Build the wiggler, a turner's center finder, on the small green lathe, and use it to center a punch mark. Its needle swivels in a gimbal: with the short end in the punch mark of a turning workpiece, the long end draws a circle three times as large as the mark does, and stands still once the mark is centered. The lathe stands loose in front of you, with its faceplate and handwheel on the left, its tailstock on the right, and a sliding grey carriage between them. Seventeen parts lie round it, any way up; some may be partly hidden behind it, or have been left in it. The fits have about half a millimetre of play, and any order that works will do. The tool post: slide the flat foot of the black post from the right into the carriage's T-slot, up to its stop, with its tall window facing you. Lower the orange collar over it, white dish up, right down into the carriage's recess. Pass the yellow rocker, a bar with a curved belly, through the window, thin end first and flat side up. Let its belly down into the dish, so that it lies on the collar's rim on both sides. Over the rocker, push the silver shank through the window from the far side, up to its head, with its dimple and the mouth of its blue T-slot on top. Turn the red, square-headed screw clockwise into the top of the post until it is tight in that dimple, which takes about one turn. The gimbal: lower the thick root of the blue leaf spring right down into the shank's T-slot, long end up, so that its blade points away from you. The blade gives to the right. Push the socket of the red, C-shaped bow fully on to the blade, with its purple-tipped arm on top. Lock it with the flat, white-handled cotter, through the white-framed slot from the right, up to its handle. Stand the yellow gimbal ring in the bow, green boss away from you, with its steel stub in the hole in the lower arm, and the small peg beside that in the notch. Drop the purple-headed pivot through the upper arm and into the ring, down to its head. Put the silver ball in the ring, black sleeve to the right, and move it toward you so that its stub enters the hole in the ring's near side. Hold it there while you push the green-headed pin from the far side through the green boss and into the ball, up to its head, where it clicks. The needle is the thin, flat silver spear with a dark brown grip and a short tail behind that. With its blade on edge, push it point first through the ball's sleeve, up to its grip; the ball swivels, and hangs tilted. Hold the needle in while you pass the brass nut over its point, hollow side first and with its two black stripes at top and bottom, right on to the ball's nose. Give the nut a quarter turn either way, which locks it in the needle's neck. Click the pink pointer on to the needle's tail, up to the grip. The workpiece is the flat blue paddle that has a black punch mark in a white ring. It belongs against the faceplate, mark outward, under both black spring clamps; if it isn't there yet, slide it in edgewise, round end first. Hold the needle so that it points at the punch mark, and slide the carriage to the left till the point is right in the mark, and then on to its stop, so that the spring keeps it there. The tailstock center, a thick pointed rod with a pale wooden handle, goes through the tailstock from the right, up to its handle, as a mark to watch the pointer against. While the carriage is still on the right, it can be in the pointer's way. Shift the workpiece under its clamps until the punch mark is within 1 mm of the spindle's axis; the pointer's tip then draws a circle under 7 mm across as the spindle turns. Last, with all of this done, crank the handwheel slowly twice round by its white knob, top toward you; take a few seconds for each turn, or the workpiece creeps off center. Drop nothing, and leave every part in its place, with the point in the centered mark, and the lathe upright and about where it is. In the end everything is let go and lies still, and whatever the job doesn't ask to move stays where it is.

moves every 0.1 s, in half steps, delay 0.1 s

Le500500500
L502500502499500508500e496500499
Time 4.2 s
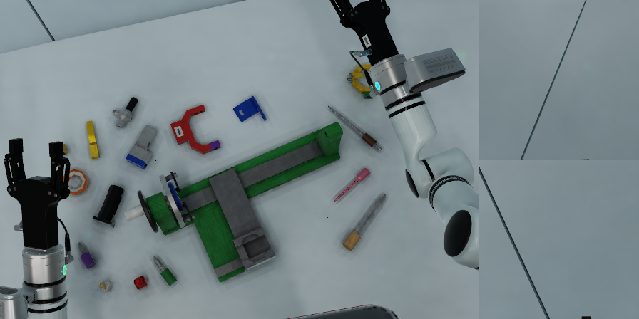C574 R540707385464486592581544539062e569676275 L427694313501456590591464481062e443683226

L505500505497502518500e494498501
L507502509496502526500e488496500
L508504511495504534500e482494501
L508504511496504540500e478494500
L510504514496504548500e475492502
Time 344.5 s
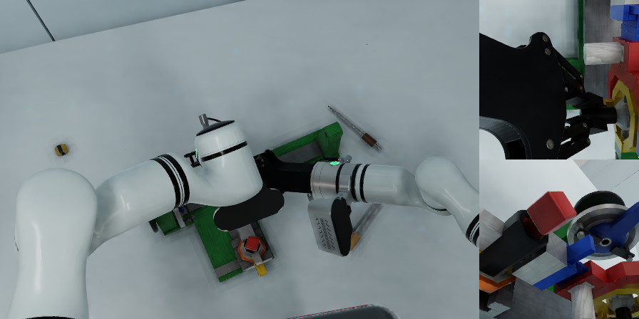C574 R495745315415549519472428564013e593679260 L484744325489594531407502463015e452641274

L506504489
L506506491
L506506491
L506506489
L508506487
L508504485
L508504485
L508506485
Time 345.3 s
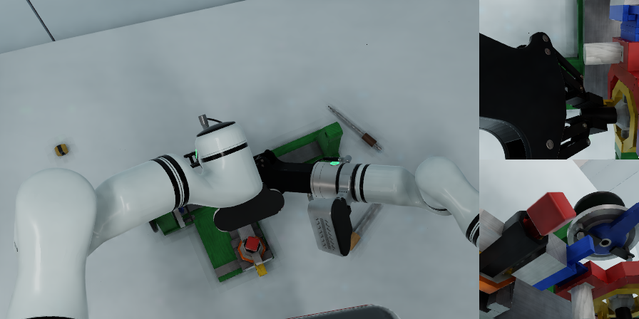C574 R495745315415549519472428563013e593679260 L484744325489594531407501463015e452641274

L508506485
L510506485
L510506487
L508506485
L508506485
L510506487
L508506489
L506506491
L506506491
L504506490
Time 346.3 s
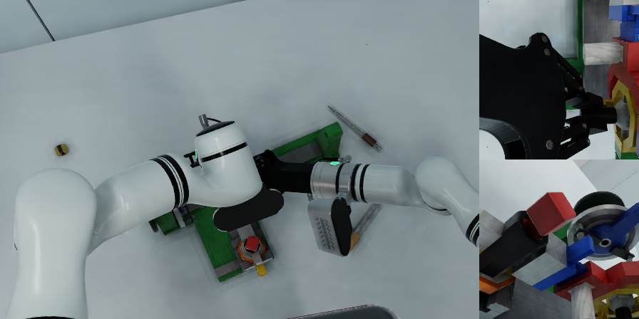C574 R495745315415549519472428564013e593679260 L484744325489594531407502463015e452641274

L504506490
L506506491
L506504491
L506504491
L506504491
L504504490
R500500500500500500514 L504506490498500500514
R500500500500500500511 L506506491498500500511
R500500500500500500508 L506504491498500500507
L497498506
L495498505
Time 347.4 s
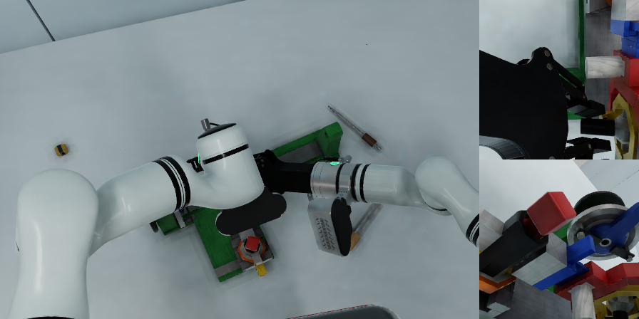C574 R495745315415549519472428564023e593679260 L485745323490595529407502463025e452641274

L497498506
L497498504
hold
R523488494 L501474494
R546474489 L505448485
R562484490508490491500 L504434486496488497500
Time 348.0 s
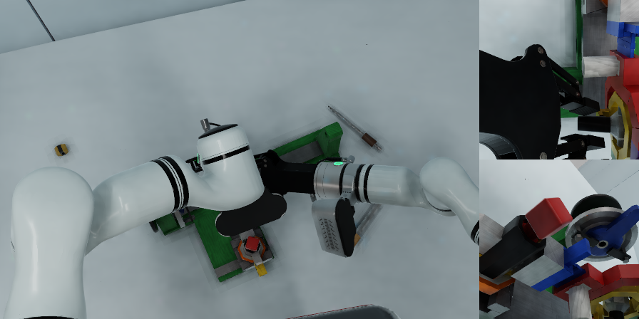C574 R497742314415549519473428564023e595678260 L485742322490595530407501463025e451639275

R564496492515480482500 L500434488493476493500
R558502495518474479500 L500440490491470491500
R549502496518472479500 L496448489489468490500
R547504497519472481500 L498456489489466490500
R547504497519472481500 L498464489489466490500
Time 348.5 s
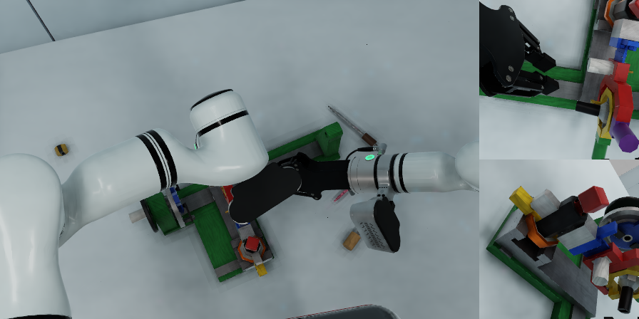C574 R511742312420559510451426547023e605671263 L486727318491598520419504442025e449631276

R547506499518474479500 L500476490489466490500
R546504501518474479500 L498484489489466490500
R546504503518472479500 L500490488487468490500e500488502
R546504503520472479500 L498494488487466490500e500490500
R543504507519472481500 L500496490489466490500
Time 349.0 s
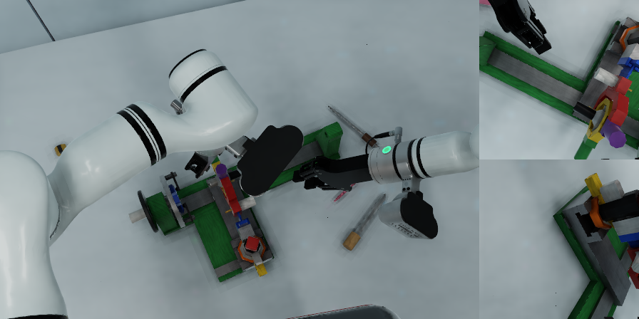C574 R524744312432573503428433518023e610663270 L485722315496600506444503417025e448628276

R545504509517474480500 L500498488489466490500
R544504517518474479500 L500500488487466490500
R542504519520472479500 L500502488487466490500
R539502522520472479500 L500502486487466490500
R539504524518474479500 L503502484488468488500
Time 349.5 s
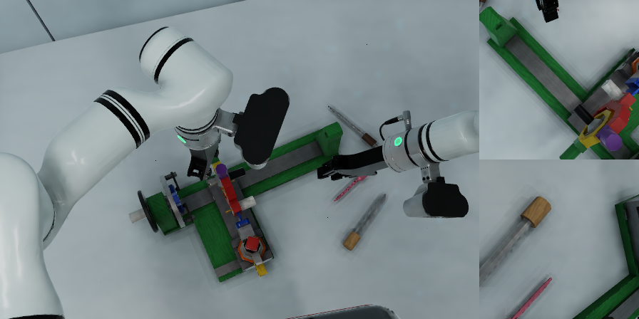C574 R534745315445583500417445492023e612657276 L485722313503600497470499405025e447629276

R537502532517474480500 L502502486490466488500
R537502534517472480500 L498500488489466490500
R538504539518474479500 L498500488487466490500
R536502542520474479500 L498500488488466488500
R535502544519472481500 L498500488490466488500
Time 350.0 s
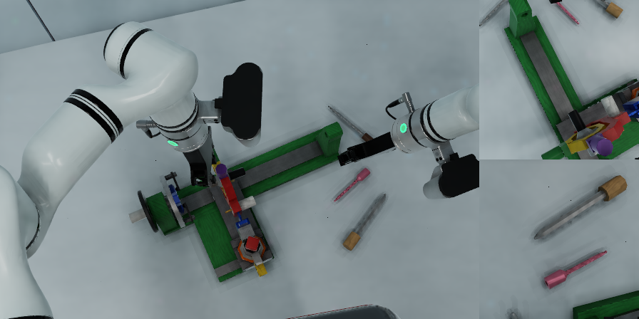C574 R544747324462593504414467461023e609651284 L485722309516598490503489401025e442631274

R536502542517474480500 L498500488489466490500e473498492
R536504542518476479500 L500500488487468490500e475498492
R534502542518474479500 L500498490490466488500
R532502542517474482500 L499500492490468488500
R527502537515478484500 L497500491491474491500
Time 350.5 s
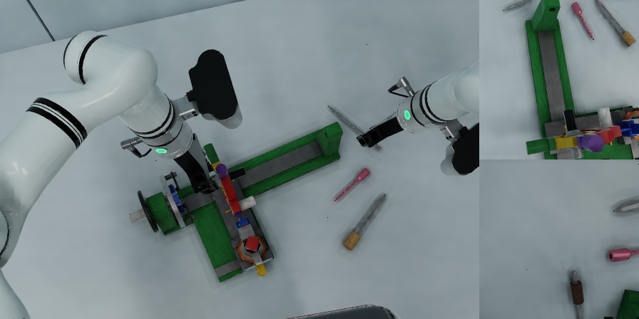C574 R553748334477597511423489438023e606648288 L485722306529595487530478407025e435632272

R522502528510484487500 L499500494493478493500
R508498515507492495500 L501500492491474492500
R501498504 L502500490489468490500
L500500490490468488500
L498502489490466488500
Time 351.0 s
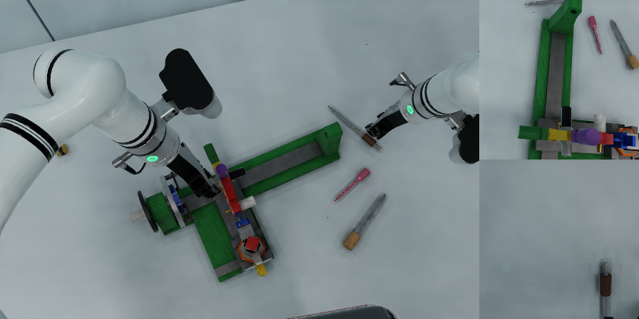C574 R556748337482597515426497432023e605646290 L485722304538592488549469419025e429635268

L498502489489466490500
L498502489489466490500
L499502492490466488500
L498504489490466488500
L498506489489466490500e468500473
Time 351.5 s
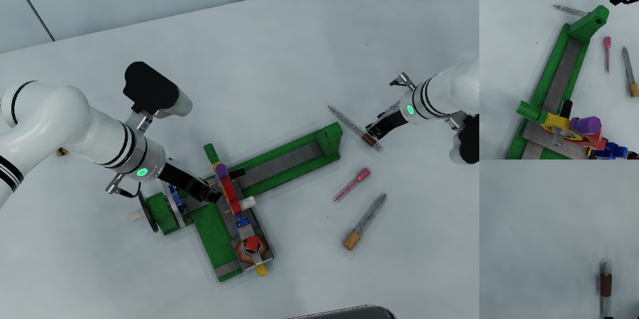C574 R556748337482597515426497432023e605646290 L485723302550586493568456441025e420638262

L498506489489468490500e470498473
L497502495493480493500
L496502497498494498500
hold
hold
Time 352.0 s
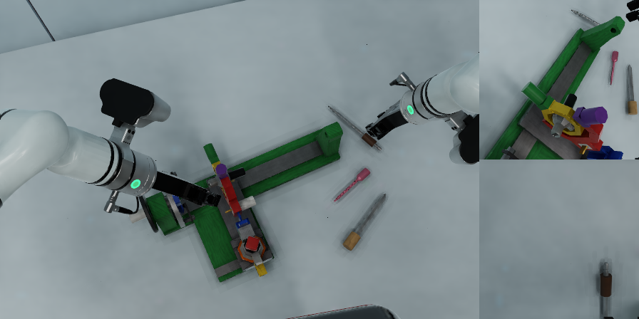C574 R556748337482597515426497432023e605647290 L485724300555583497574449456025e415638257

hold
hold
R505526495
R508550491
R504540486
R498534489
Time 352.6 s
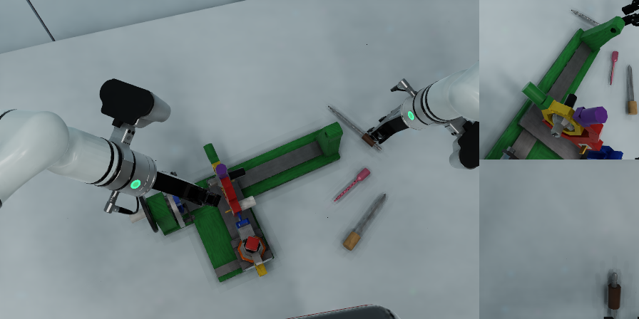C574 R558754336482597515426497433023e605650288 L485724300555583497574449456025e415638257

R499536494
R502538488
R497522491
R495518495
R494520499
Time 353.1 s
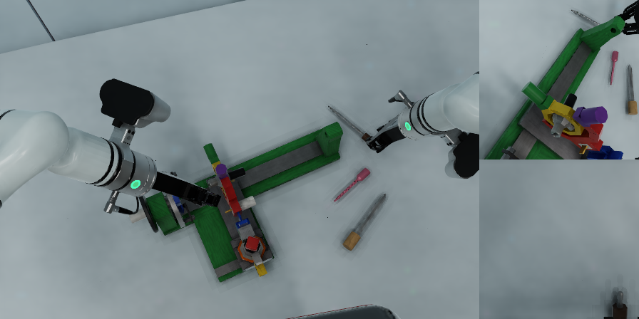C574 R558760335482597516426497433023e603653287 L485724300555583497574449456025e415638257

R494520497
R494516497
R494514499
R492514501
R490514500
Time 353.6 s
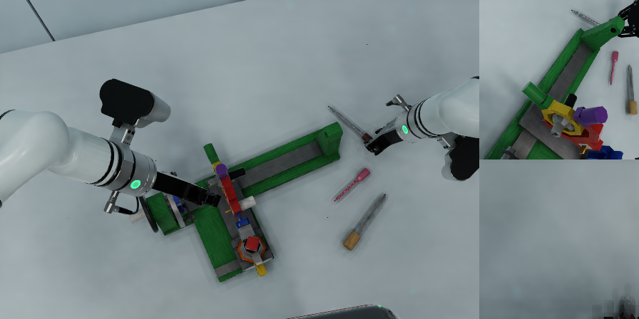C574 R558765336482597516426497433023e601656287 L485724300555583497574449456025e415638257

R490512500
R494508499
R494502499
R494500499498500502477
R494500499498500502477
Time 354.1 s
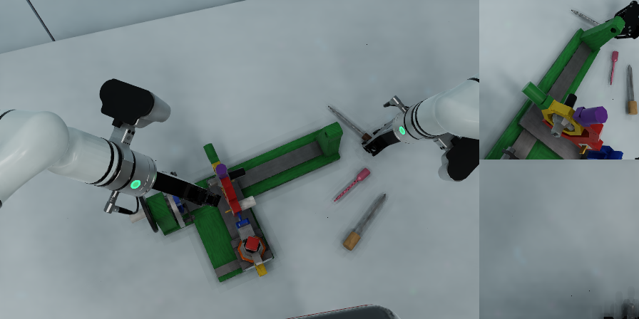C574 R558766336482597515426497432013e599657287 L485724300555583497574449456025e415638257

R496500499500500500489
R494500497500500500489
R496500497500500500489
hold
hold
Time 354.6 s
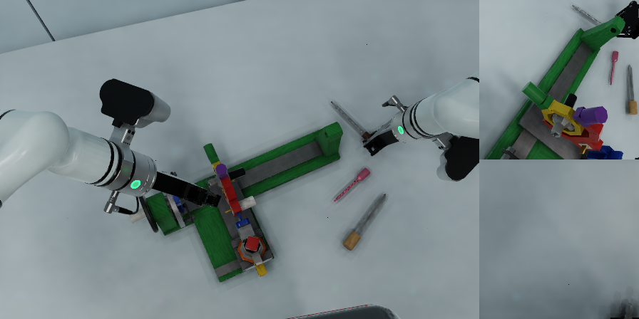C574 R557766336482597515426497433012e600656287 L485724300555583497574449456025e415638257

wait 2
R500472498
R501444496500498500490
R501418492502486500490
R498404486502478502490
R491396478502474502490
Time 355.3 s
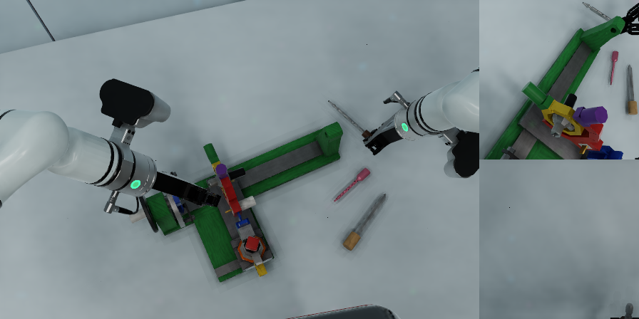C574 R555754333479597513431495428012e605650288 L485724300555583497574449456025e415638257

R490394476502472502490
R488392476502470502490
R488392476504472503490
R486396475504470503490
R484400475503466505490
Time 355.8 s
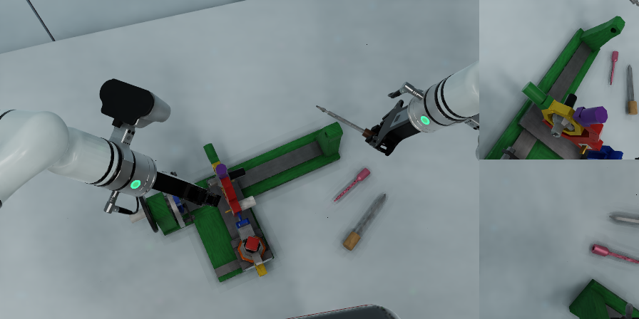C574 R549725324472596507456493411012e613634288 L485724300555583497574449456025e415638257

R479422482503466505490
R476446486503466505490
R471478491503466507490
R468500499505466507490
R463532502505468509490
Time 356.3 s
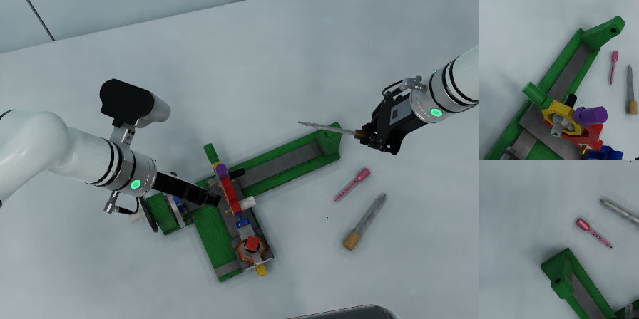C574 R542714321466594500488496401012e612630290 L485724300555583497574449456025e415638257

R461552506503468509490
R473540504501482506490
R473540506501488506490
R474556510503482507490
R472568510501480506490
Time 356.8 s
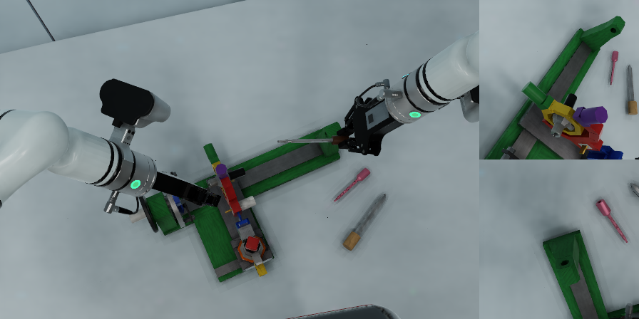C574 R536725322461592495508499400012e607638292 L485724300555583497574449456025e415638257

R479540507499490504490
R479540507499490504490
R476556512503482507490
R472568510501484506490
R477542502499492504490
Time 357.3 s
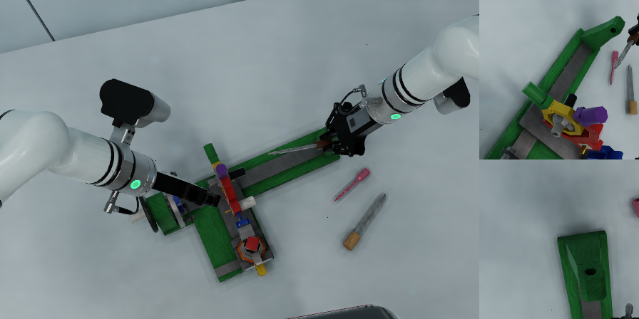C574 R531739325458591491524502403012e597648294 L485724300555583497574449456025e415638257

R479534503499492504490
R480538509503488505490
R481538507501490504490
R479530505499492504490
R485524504500494502490
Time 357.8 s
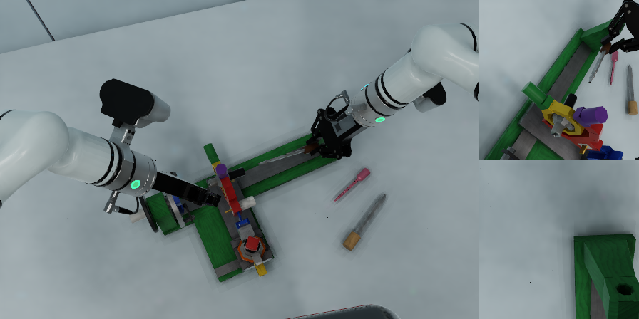C574 R527750327457589488534504406012e587654295 L485724300555583497574449456025e415638257

R486518502
R489514502500498502490
R486506500
R485502495
R485500495500498500490
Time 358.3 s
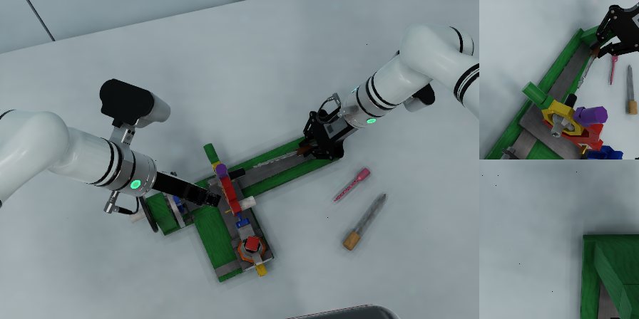C574 R524753327456589487536504407012e580656296 L485724300555583497574449456025e415638257

R485500495
R490500498
R496500499
hold
hold
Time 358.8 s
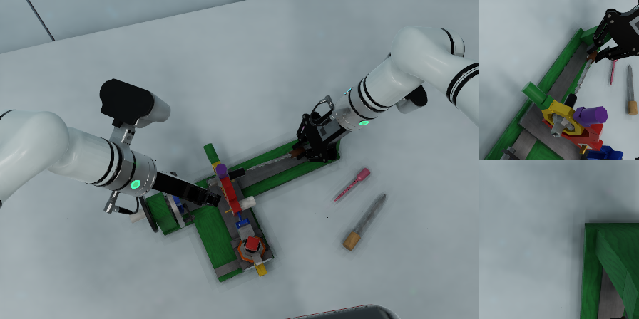C574 R522753326456589486537504407012e579656296 L485724300555583497574449456025e415638257

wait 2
R500502502498500498490
R498504500495498495490
R494500497494498497490
R492498497
R496498497
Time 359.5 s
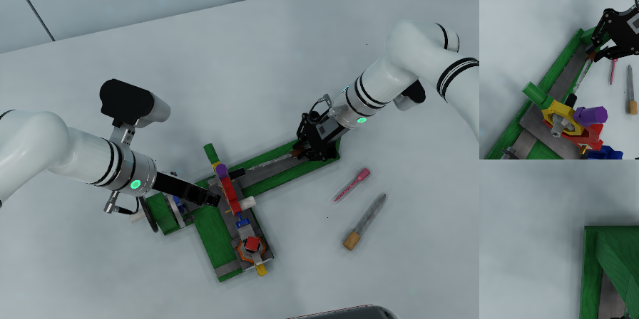C574 R522754326458590484538502407013e575655297 L485724300555583497574449456025e415638257

hold
hold
hold
hold
hold
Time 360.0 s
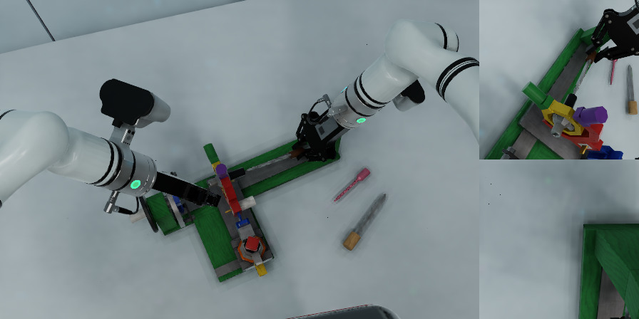C574 R522754326458589484538501407013e574655297 L485724300555583497574449456025e415638257

hold
R496500499
R494500499
R494498499
R496498499
R496498499
R498500500
R498500500
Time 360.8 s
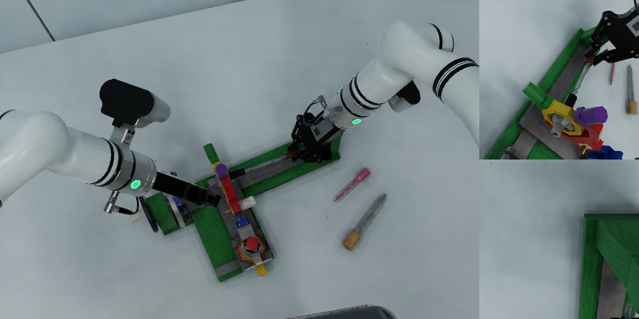C574 R520753325458589483538501408013e574655297 L485724300555583497574449456025e415638257

R496500499
R494498499
R492498499
hold
R498500502
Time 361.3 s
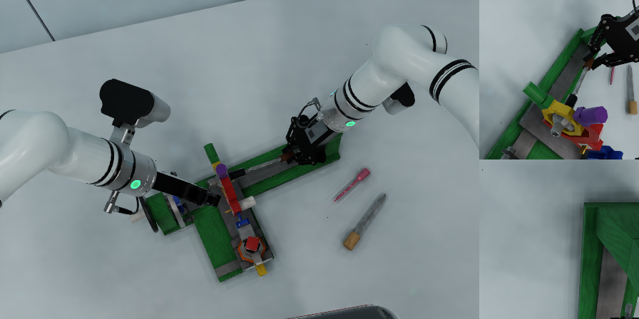C574 R517752324458589483538501408013e575655297 L485724300555583497574449456025e415638257

R492498499
R494498499
R494498499
R494500499
R490498498
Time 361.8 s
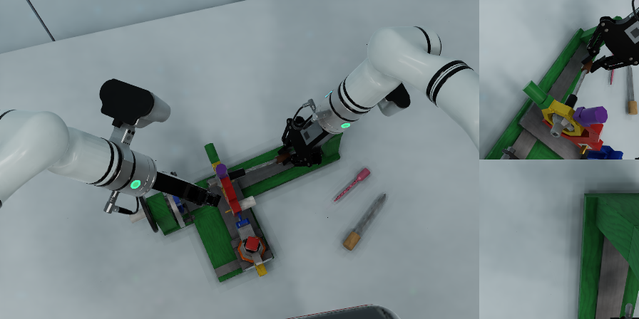C574 R515752323458589484538501408013e575655297 L485724300555583497574449456025e415638257

R490498496
R492498499
R492498499
R490498498
R492498499
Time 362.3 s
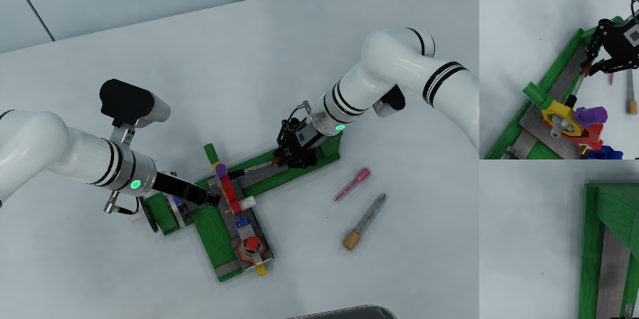C574 R513751322458589484538501407013e574655297 L485724300555583497574449456025e415638257

R490498496
R488498496
R486498496
R485498495
R488498496
